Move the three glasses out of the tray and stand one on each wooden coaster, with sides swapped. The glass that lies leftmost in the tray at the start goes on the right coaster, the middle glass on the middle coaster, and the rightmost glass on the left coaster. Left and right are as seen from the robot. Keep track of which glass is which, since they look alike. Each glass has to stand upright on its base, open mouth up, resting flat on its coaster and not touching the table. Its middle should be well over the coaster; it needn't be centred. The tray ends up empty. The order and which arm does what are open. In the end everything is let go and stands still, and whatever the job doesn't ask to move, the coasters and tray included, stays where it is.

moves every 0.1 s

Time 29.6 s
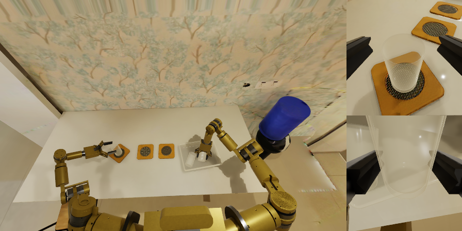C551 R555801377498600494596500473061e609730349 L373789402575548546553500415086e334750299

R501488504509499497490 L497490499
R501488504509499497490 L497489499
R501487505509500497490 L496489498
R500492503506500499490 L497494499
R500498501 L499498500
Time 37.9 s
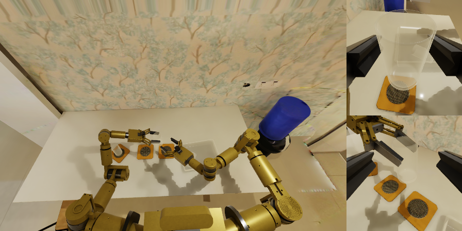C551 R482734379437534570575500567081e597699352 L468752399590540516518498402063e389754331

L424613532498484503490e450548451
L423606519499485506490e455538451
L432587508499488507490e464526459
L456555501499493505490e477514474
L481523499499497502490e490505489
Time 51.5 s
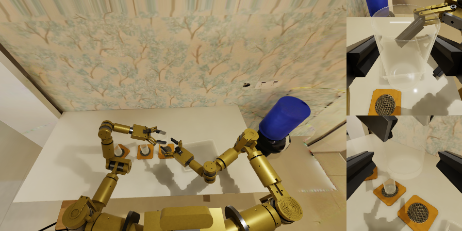C551 R482733379436529572575500566081e596698352 L485723381588547503504499400062e397735342

hold
hold
hold
L503506505500499499490e502505498
L510523519499496497490e506521490
L515549534497491495490e510539478
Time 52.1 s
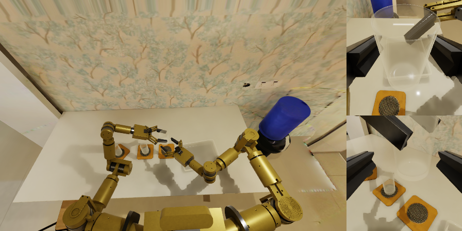C551 R482733379437529572575500566081e596697352 L487729388589544508509500400062e399741339

L516577542497487495490e513555466
L510602542497485497490e513560455
L500618533497485501490e513558448
L492620518497487505490e511549447
L489602505498489506490e508537453
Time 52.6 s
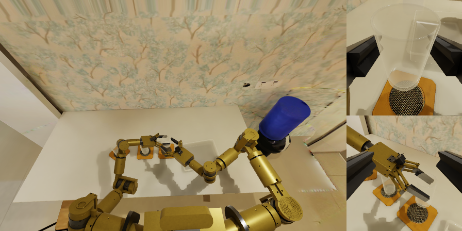C551 R482733379437529572575500566081e596697352 L486781407584545531534500406062e405766318

L492566497498494504490e505523468
L497529495e502509487
L500506499
hold
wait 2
L500505499
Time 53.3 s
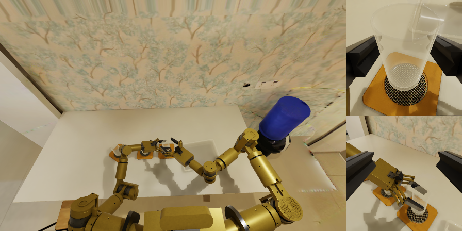C551 R482733379437529572575500566081e596697352 L484793406581548533537500407062e406771311

L501511499
L501514498
L501514498
L500511499
L500508499e491503498
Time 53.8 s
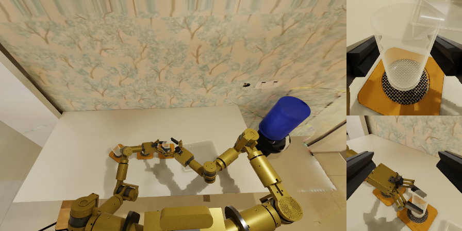C551 R482733379437529572575500566081e596697352 L485798406582547533537500407062e406772309

L500505499e490503498
L498507499
L499505500
L500504500
L500503500
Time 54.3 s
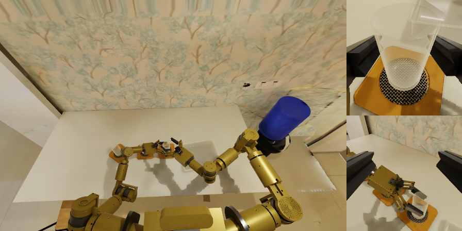C551 R482733379437529572575500566081e596697352 L485800406582548533537500407062e404773309

L500502500
L500502500500500500526e493501499
L500501500500500500526e494501499
L498502499500500501521
L499501499500500500505
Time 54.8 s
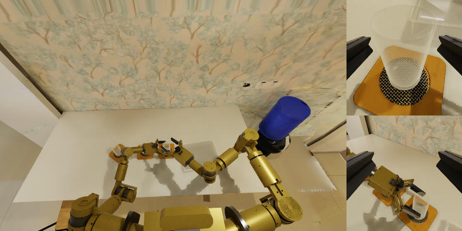C551 R482733379437529572575500566081e596697352 L485801406582547533537500407087e402773309

hold
hold
hold
L496495499
L493491498
L491489498
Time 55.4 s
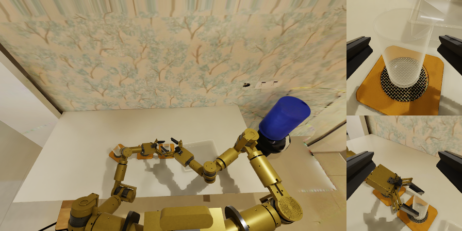C551 R482733379437529572575500566081e596697352 L484799405582547533537500407087e402773309

L491489497
L491489497
L491488498
L491489498
L491489498
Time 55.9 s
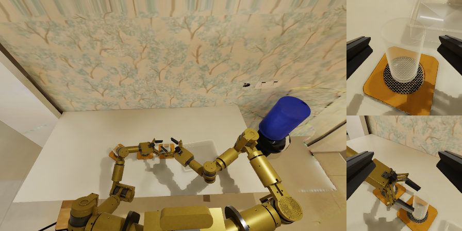C551 R482733379437529572575500566081e596697352 L479793403582548532537500407087e399773309

L491489497
L491488498
L491488498
L491488498
L491489497
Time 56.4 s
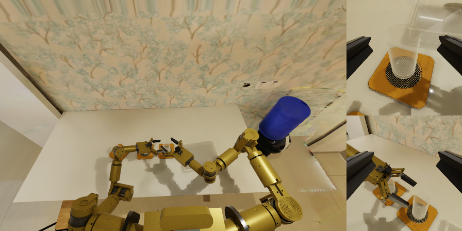C551 R482733379437529572575500566081e596697352 L475787401582548532537500407087e397773310

L492489498
L495493499
L498497500
L500500500
hold
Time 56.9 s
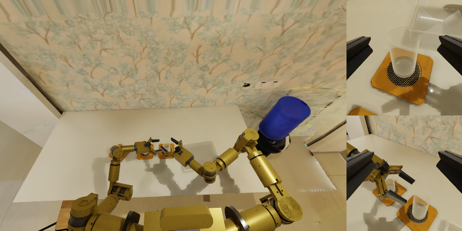C551 R482733379437529572575500566081e596697352 L473785401582547533537500407087e396772310

hold
hold
hold
hold
hold
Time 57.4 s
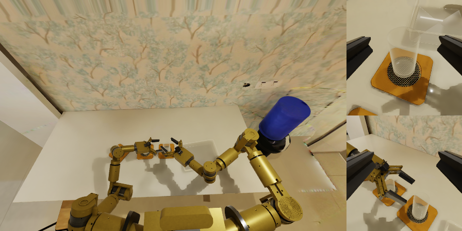C551 R482733379437529572575500566081e596697352 L473785401582547533537500407087e396772310

hold
hold
hold
hold
hold
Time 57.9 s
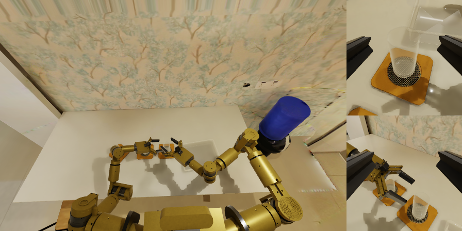C551 R482733379437529572575500566081e596697352 L473785401582547533537500407087e396772310

done
